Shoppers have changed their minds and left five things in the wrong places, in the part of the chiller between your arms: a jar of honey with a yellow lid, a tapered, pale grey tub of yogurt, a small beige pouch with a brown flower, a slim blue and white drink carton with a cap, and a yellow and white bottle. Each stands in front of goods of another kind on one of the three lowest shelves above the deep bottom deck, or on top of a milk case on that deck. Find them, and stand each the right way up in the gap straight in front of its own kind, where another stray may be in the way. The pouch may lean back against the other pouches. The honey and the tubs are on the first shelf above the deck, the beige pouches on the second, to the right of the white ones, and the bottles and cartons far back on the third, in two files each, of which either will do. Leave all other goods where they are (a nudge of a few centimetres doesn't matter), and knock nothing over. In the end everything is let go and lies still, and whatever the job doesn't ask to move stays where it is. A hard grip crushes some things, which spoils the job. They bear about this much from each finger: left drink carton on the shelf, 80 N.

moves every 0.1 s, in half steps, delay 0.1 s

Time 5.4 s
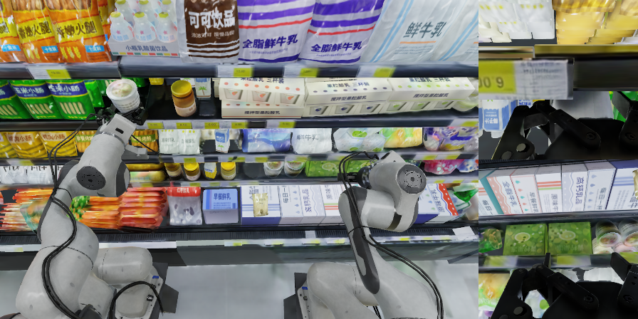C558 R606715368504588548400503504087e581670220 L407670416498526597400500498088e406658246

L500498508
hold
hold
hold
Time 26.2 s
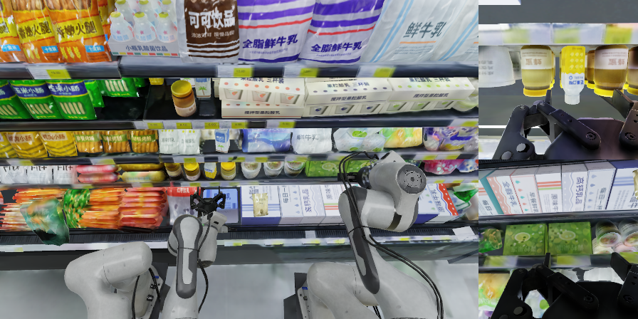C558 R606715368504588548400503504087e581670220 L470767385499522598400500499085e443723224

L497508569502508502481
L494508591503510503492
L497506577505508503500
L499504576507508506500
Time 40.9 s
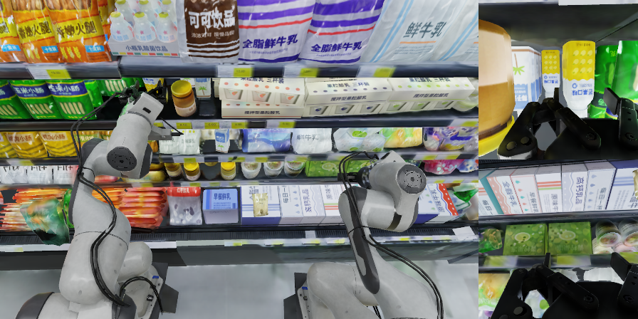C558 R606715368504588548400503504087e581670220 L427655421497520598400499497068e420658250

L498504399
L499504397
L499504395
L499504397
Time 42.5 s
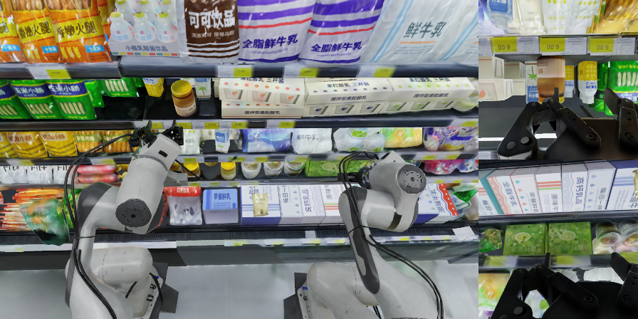C558 R606715368504588548400503504087e581670220 L446656384496534594400499496068e415687223

L550492524486504497500
L540492522488504497500
L534492520490502498500
L533492518493502496500
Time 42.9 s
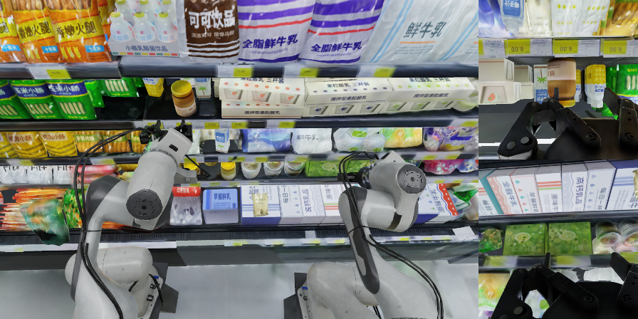C558 R606715368504588548400503504087e581670220 L451657385497538592400499497068e417683225

L533492518493502496500
L533492516493502496500
L531492515492502498500
L525490516492502498500
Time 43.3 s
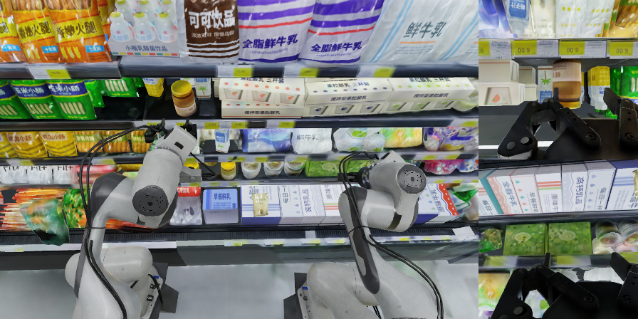C558 R606715368504588548400503504087e581670220 L454657385496540591400499496068e418682226

L519490515495502497500
L515490516
L513490515
L513490513
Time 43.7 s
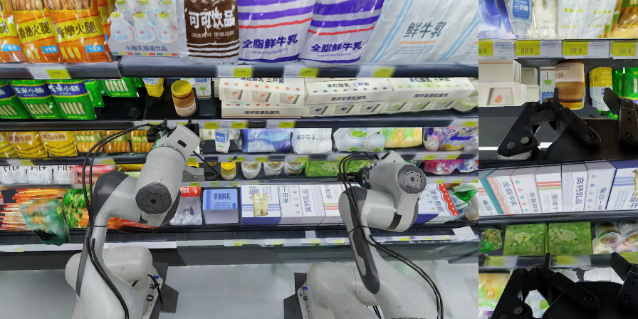C558 R606715368504588548400503504087e581670220 L455657385496541591400499496068e418681227

L511490513
L509492512
L506494510
L503496507
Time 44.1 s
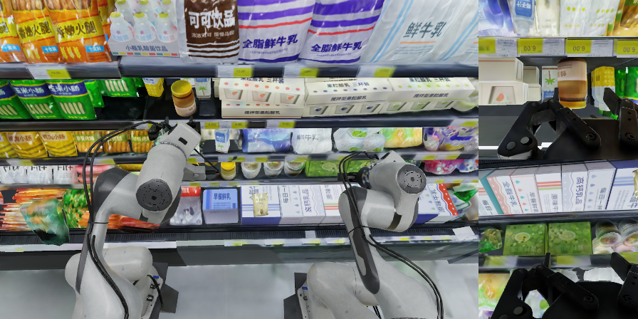C558 R606715368504588548400503504087e581670220 L456656387497542591400500497068e418679228

L500498502
hold
L497500495
L495500495
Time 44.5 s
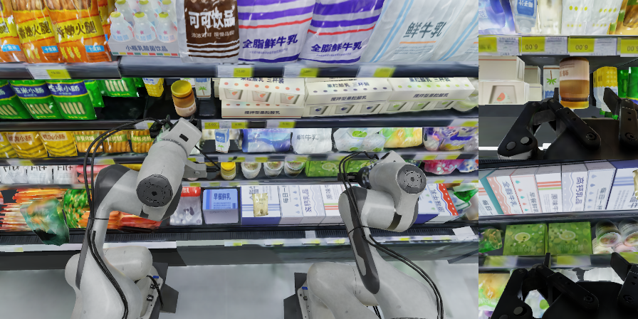C558 R606715368504588548400503504087e581670220 L457655387498543590400501497068e419678229

L497500495
L497500495
L497500495
L497500495
L497500495
L499502496
L499502496
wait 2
L500504500
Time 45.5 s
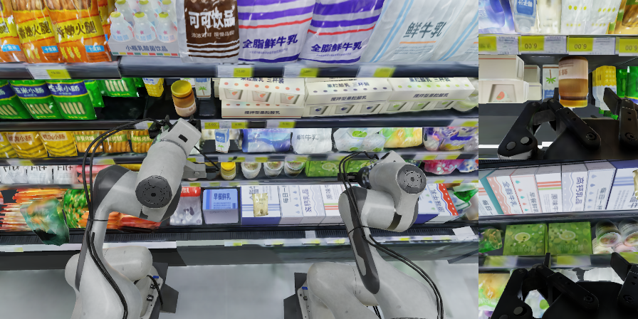C558 R606715368504588548400503504087e581670220 L457655387498542590400501497068e418678229

L500504500
L500504500
L498508518500502502520
L496510534500502502520
L497512559502502502517
L498510582502502502507
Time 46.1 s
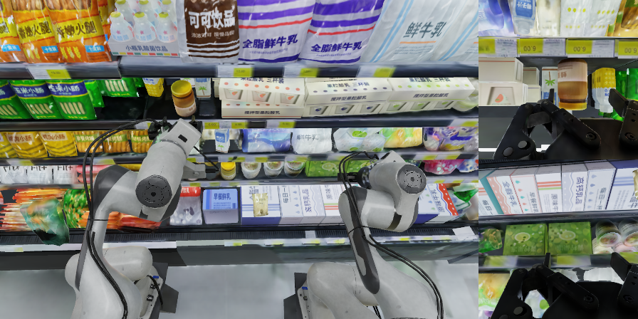C558 R606715368504588548400503504087e581670220 L456657388498543590400501497088e419677230

L499506592
L503502595
L506496590
L510488582
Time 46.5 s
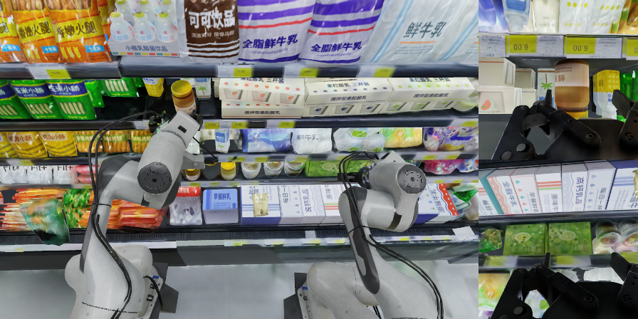C558 R606715368504588548400503504087e581670220 L454660398497544590400501496088e421671235

L512482564503504503500
L511480558503504503500
L511480552503504505500
L509482549503504505500
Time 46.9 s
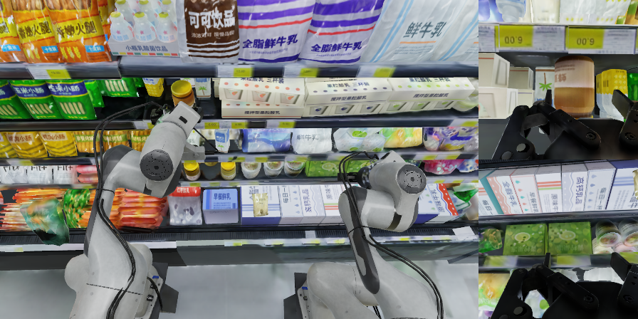C558 R606715368504588548400503504087e581670220 L454660405498544590400502497088e423667240

L510482547503502505500
L510484545
L508482545
L508482545503502503500
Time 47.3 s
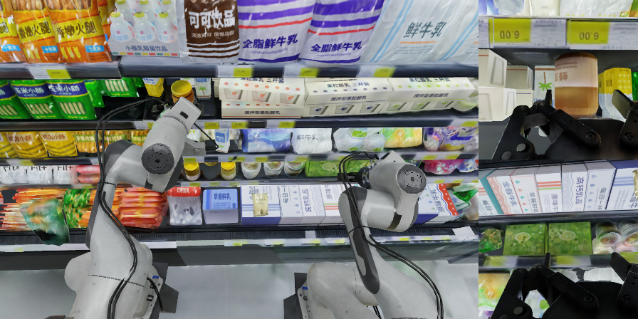C558 R606715368504588548400503504087e581670220 L455660408498544590400501497088e424665243

L507482543
L508482537503504503500
L507484530503504505500
L508484527503504505500
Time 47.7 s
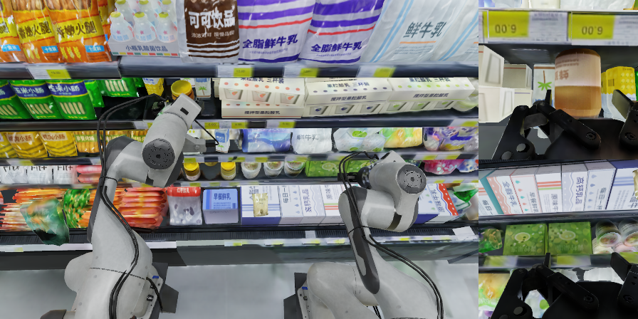C558 R606715368504588548400503504087e581670220 L455660411498544590400502497088e424663245

L507482524505502505500
L507482522505502503500
L507482522505502503500
L506486520
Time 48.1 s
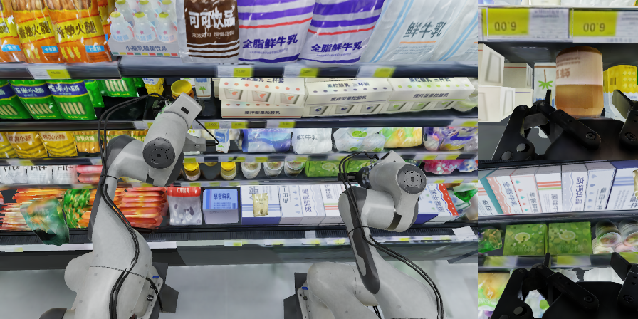C558 R606715368504588548400503504087e581670220 L455659412498543590400501498088e425663246

L503492515
L502496509
hold
hold
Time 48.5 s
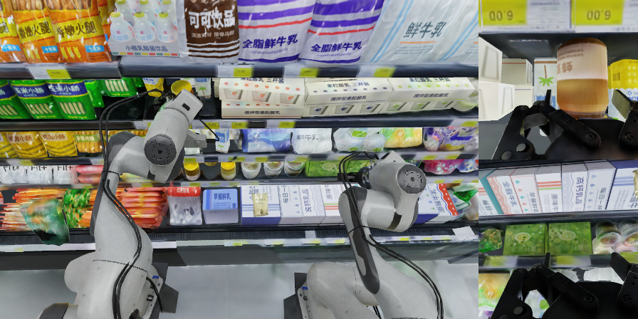C558 R606715368504588548400503504087e581670220 L456658414498542591400500498088e425662248

L501500496
L499500496
L499502496
L499502496
L499502496
L499502496
L499502496
L499502496
L499502496500500500460
L498502498500500500460
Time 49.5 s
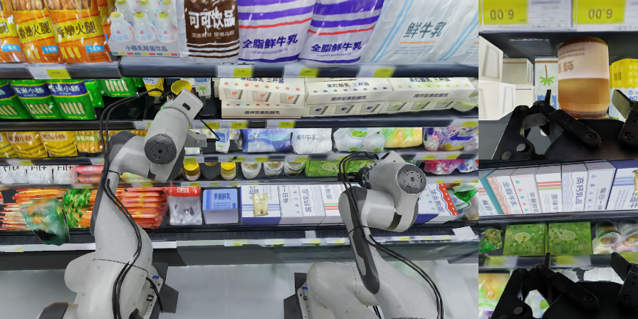C558 R606715368504588548400503504087e581670220 L456658414498542591400500498085e425662248

L498502498498500500460
L498502498498500500460
L498504500498500500460
L498504500498500500460
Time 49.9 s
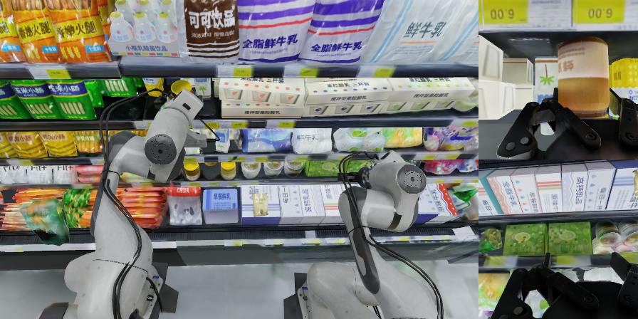C558 R606715368504588548400503504087e581670220 L456658414498542591400500498069e425662248

L498504500498500500460
hold
L498492500
L498480498
L497476485
L500472473
L502472455
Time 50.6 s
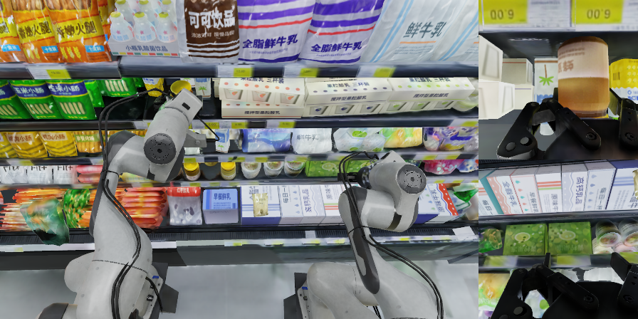C558 R606715368504588548400503504087e581670220 L455657413498543590400500498069e425662247

L504472439
L502472429
L499472422
L496472419506500499490
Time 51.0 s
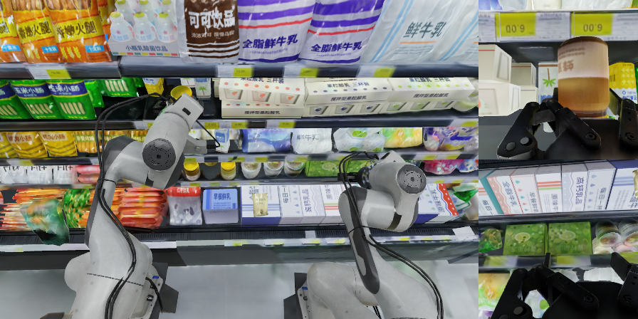C558 R606715368504588548400503504087e581670220 L457657405498545589400499499069e422666241

L494472419507498497490
L496474411507498497490
L497476405507498495490
L501492406507498495490
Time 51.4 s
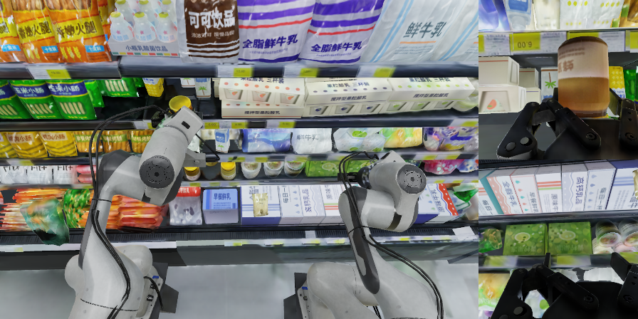C558 R606715368504588548400503504087e581670220 L457657393497546589400497499069e419673233

L506506411510498494490
L511532435510498494490
L517554455508498494490
L516554475508498494490
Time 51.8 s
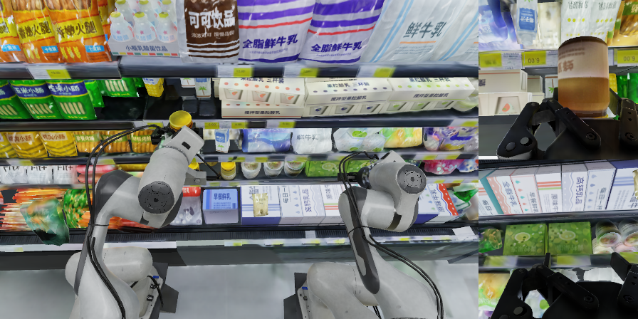C558 R606715368504588548400503504087e581670220 L458663382498546589400497499069e416681226

L519556488508498494490
L523556497510498494490
L529560500512500492490
L525538500512500492490
